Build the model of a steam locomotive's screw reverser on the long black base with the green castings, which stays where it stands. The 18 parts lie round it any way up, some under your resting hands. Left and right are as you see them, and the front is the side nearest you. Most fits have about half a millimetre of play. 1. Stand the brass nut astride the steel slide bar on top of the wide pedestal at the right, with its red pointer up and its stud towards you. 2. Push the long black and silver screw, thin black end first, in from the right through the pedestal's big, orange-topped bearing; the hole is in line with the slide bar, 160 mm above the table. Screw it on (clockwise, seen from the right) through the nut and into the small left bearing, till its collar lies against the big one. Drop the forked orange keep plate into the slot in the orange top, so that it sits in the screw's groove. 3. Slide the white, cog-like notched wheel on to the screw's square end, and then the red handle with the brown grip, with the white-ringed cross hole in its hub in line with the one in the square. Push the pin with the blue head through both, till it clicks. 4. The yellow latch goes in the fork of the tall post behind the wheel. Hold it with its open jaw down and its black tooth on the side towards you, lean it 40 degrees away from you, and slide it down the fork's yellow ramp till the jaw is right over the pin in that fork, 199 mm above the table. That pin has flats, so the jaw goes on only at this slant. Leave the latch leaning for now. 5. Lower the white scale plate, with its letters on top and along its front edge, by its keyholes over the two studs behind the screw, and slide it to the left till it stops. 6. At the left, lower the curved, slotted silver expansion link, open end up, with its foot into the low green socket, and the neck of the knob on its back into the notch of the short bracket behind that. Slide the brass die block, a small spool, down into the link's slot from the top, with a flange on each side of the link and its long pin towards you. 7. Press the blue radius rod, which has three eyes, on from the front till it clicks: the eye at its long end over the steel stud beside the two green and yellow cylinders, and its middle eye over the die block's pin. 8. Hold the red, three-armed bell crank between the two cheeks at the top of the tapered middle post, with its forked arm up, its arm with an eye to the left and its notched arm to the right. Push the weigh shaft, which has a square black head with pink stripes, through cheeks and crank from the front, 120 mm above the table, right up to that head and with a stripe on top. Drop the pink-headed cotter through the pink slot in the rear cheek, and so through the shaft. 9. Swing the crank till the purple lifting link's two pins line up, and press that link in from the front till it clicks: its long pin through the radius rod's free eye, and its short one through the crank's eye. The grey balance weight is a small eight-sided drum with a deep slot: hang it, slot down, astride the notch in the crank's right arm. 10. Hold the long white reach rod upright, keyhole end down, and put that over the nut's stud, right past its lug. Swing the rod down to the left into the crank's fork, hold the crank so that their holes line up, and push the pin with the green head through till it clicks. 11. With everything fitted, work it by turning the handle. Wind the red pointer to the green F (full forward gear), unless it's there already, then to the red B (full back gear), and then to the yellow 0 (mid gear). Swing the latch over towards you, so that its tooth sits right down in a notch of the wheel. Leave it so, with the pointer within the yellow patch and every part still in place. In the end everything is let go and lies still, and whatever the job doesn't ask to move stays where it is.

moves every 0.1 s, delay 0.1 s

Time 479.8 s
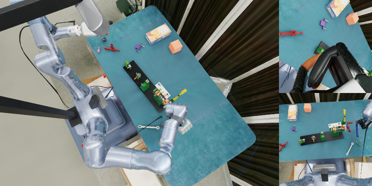C576 R561717268529558576559552438011e518632220 L447690390557582506581446477011e378629382

R475482519511513506494
R474483520511513505494
R483490512506507503494
R483491513506507503494
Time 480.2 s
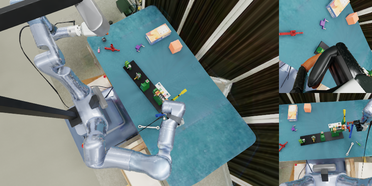C576 R552710275541549577543565437011e517629219 L447690390557582506581446477011e378629382

R479487519509512504494
R482490516506507504494
R482491515506507503494
R477489520509511504494
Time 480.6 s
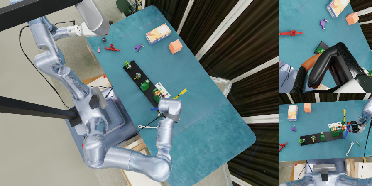C576 R545707281550543575531572438011e517628219 L447690390557582506581446477011e378629382

R480491517507506503494
R482491517507507503494
R478489522509511504494
R479491520507506503494
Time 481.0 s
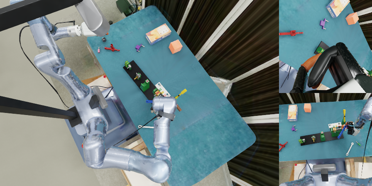C576 R538703287559537571518580443011e517627220 L447690390557582506581446477011e378629382

R479493519507506503494
R476492522509510504494
R478493521507506503494
R478494521507506503494e502505511
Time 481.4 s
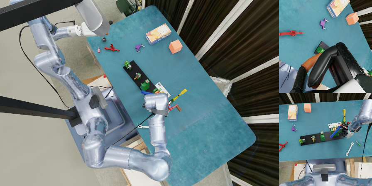C576 R530700295567532567507587451011e517626222 L447690390557582506581446477011e378629382

R475493524508510504494e502506514
R477494522507507503494
R478494522507506502494
R476494525508508503494
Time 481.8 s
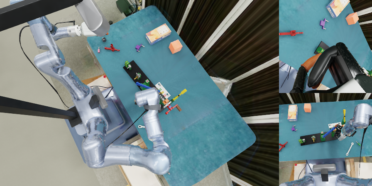C576 R522697303575529560497592460011e517628227 L447690390557582506581446477011e378629382

R475495525508506503494
R477496523505504502494
R479497521503502501494
R482498519503501501494
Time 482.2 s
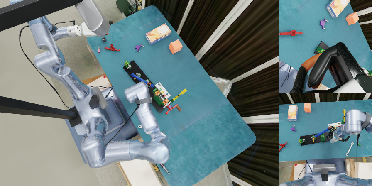C576 R513696312580526554490595469011e517628235 L447690390557582506581446477011e378629382

R487499515502502501494
R490499512
R491499510
R493500508
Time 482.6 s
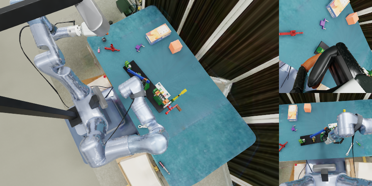C576 R507695318581526553488595472011e515627242 L447690390557582506581446477011e378629382

R494500507
R495500506
R495500506
R495500506
